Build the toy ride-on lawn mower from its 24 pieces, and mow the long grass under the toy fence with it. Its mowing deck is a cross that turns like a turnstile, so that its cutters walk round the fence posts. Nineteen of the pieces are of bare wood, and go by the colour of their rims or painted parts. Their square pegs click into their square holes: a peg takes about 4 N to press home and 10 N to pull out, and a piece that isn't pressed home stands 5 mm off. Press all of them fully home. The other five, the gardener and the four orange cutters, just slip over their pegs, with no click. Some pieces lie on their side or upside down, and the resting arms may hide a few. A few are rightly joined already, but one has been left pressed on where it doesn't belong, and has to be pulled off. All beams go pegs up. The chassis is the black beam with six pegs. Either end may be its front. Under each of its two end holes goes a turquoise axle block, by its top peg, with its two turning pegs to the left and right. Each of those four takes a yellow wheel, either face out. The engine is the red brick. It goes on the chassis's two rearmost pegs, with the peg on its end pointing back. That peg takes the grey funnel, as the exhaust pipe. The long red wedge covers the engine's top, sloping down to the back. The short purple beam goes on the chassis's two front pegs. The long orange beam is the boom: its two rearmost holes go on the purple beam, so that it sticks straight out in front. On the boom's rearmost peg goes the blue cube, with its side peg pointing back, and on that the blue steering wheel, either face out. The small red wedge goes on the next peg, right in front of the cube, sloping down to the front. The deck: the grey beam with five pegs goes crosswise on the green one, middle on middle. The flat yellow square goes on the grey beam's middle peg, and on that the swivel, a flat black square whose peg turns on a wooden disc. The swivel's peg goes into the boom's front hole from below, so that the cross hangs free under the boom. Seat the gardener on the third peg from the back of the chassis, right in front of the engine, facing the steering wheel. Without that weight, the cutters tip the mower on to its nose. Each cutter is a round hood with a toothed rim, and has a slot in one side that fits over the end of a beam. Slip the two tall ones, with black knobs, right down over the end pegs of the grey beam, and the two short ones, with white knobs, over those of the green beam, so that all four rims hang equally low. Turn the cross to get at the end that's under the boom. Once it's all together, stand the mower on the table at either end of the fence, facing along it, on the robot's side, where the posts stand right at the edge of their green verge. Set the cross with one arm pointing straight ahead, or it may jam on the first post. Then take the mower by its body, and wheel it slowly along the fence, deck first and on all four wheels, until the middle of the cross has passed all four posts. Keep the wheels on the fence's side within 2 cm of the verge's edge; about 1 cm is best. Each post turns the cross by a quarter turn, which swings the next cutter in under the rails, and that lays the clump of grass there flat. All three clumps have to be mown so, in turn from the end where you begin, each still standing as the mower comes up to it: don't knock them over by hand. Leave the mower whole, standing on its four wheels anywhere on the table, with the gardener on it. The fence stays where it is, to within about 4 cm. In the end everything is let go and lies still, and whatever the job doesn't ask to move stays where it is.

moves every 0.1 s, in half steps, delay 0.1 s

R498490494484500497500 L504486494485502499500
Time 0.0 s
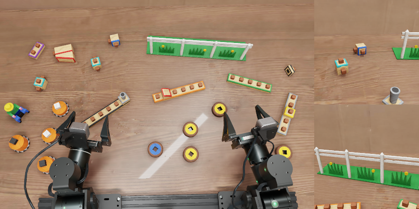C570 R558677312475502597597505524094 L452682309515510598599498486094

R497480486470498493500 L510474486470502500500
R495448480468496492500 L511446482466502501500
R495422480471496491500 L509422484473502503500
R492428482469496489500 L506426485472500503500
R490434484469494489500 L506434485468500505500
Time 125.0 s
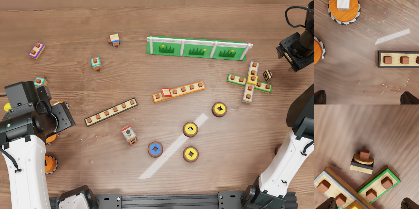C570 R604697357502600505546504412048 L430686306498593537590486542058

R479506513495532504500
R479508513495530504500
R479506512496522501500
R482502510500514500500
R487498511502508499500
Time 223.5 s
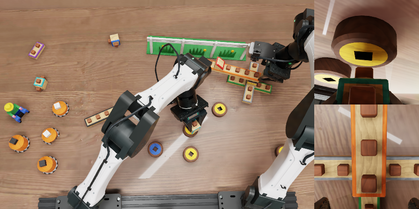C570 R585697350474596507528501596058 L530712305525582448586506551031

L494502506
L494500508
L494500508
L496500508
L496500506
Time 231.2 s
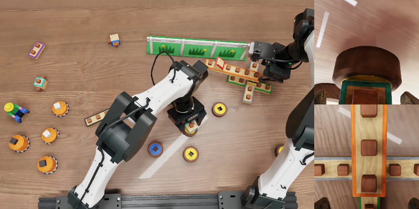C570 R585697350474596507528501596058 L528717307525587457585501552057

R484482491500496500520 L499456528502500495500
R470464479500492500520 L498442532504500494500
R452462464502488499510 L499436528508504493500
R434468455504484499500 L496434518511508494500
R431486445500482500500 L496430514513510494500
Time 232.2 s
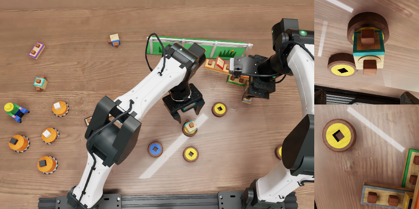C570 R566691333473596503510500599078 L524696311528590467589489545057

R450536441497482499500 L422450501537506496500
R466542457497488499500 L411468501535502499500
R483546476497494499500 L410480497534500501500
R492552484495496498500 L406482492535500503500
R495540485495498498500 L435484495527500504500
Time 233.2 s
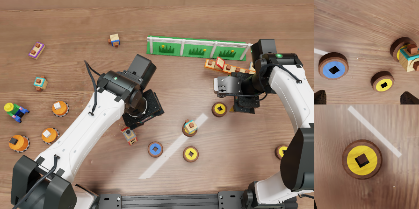C570 R558701327474596503502497600078 L493688307533594504586469540057

R496524489491500499500 L437492488526496508500
R497524491493500498500 L431492483526494508500
R499524490493500498500 L439486489526496508500
R498524488491500499500 L458492493517498507500
R499520490493500498500 L465496495513498508500
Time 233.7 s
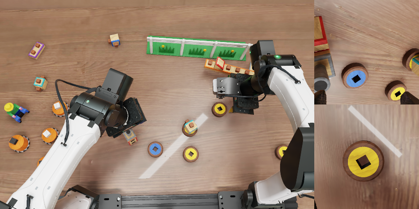C570 R558702326474597502502499600078 L482687304531594518585465539057

R498514494 L469498496513498508500
R499508496 L469496496515496506500
L472494497513498506500
L473496496511498507500
L475496496511498507500
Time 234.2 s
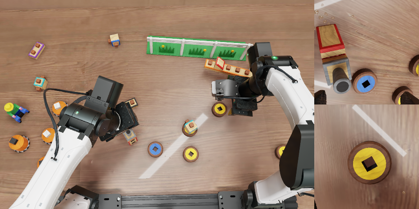C570 R558704325475597500502501600078 L478686303529593524585464538057

L475496496510498505500
L478494497510498505500
L485496499508498506500
L490498501506500504500
L492498501504500505500
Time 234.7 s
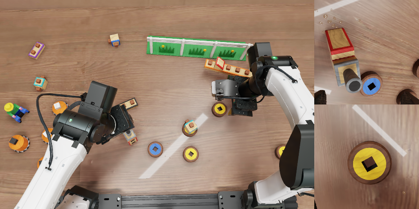C570 R558704325475597500502501600078 L475686302528592527585463538057

L492498501
L494498502
L494498502
L494498500
hold
hold
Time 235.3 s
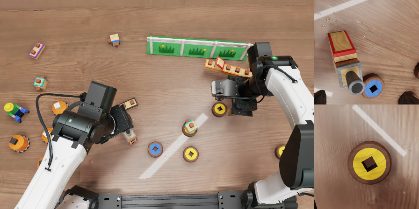C570 R558704325475597500502501600078 L474686303526592529586464537057

hold
hold
hold
R490528495496498501500
R480552490494496500500
R478552484490498501500
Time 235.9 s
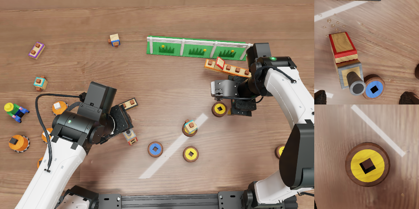C570 R557708325475597499501501600078 L474686303526592529586465537057

R485548486492500501500
R492542496
R494536496
R494532496
R493526498
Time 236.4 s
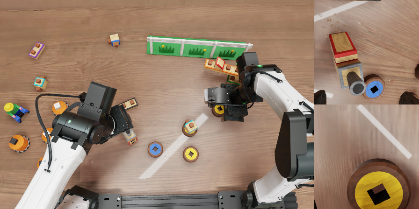C570 R555718324475597496500504600078 L474686303526592529586465537057

R493524498
R494520496
R495514498
R497508499
R497504499
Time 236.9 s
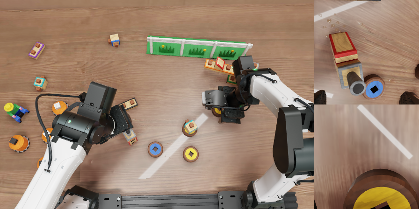C570 R554722323475597496500504600078 L474686303526592529586465537057

R499498504503504501500
R501496510504504501500
R505492515507504502500
R505492515507504502500
R506492511504504501494
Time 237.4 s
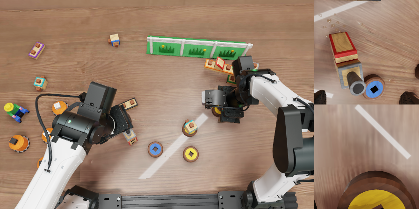C570 R553722325475597499501502600078 L474686303526592529586465537057

R504492507503502501493
R504492505
R504492505
R504492505
R504492505
R504492505503502501495
R502492506503502501495
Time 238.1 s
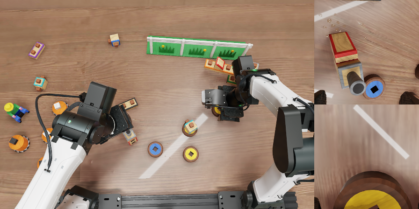C570 R554722325475597499501502600069 L474686303526592529586465537057

R501492504
R499492504
R499492504
R499492504
R499492504503500501494
R499496504503500501494
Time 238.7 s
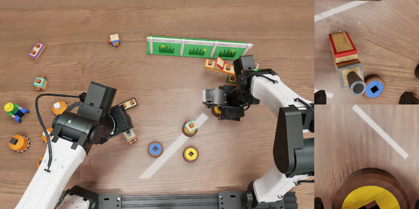C570 R554721325474597500502501600065 L474686302526592529586465537057

R499498503
hold
hold
hold
R500500500500500500460
R500500500499500498460
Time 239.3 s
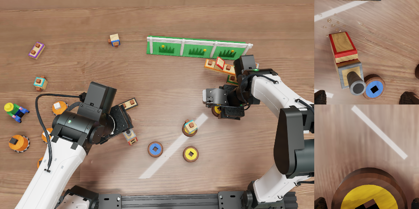C570 R554721325474597500502500600051 L474686302526592529586465537057

R500500500499500498460
R501500502500500500460
R499500503500500500460
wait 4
R499482509504500499490
R498464518506500500490
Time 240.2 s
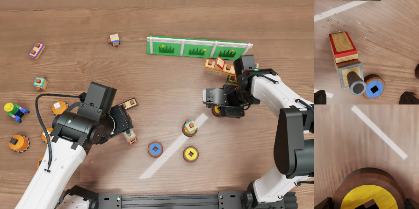C570 R554721326474597501502500600051 L474686302526592529586465537057

R501448515506502500490
R501440510507504502490
R493430492506508504490
R485422480504512507490
R456418462506508511490
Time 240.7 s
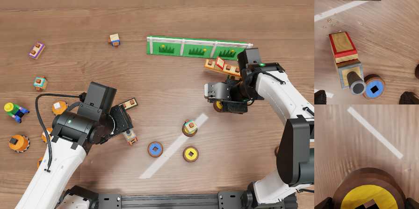C570 R554709325473596504505497600051 L474686302526592529586465537057

R429420452511502513490
R415442442507496515490
R422466432501494515490
R435492427493492511490
R457504441492496507490
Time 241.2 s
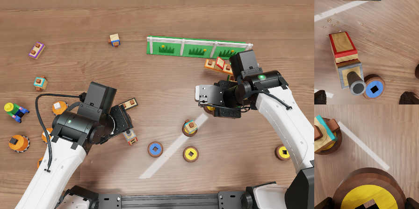C570 R539694318465593513502487599051 L474686302526592529586465537057

R463506447492496507490
R467510448492494507490
R466510448494492506490
R468510456496494506490
R478510467495496504490
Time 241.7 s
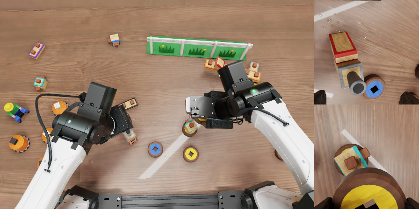C570 R532692310461591511498487599051 L474686302526592529586465537057

R487522475494498502490
R494530481494498500490
R495534480494498500490
R496534482494498500490
R495536480494498500490
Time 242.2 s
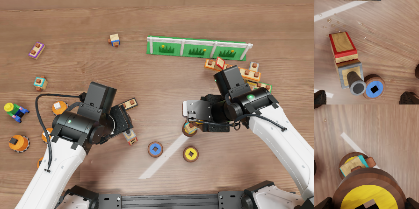C570 R531694309460591511498487599051 L474686302526592529586465537057

R495536480492498501490
R497532480491498499490
R498526482491498499490
R497524484493498498490
R497522484493498498490
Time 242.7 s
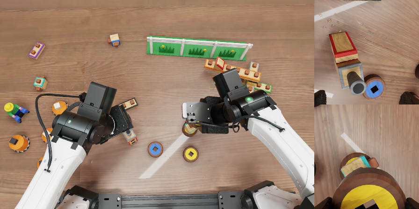C570 R531696309459591511498487599051 L474686302526592529586465537057

R499524484493498498490
R499524484493498498490
R500518487494498500490
R497510492
R499508496
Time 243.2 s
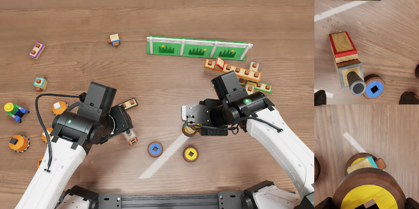C570 R531698307460591509497489599051 L474686302526592529586465537057

R499506498
hold
hold
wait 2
R492500507502498499490
R485500511502496499490
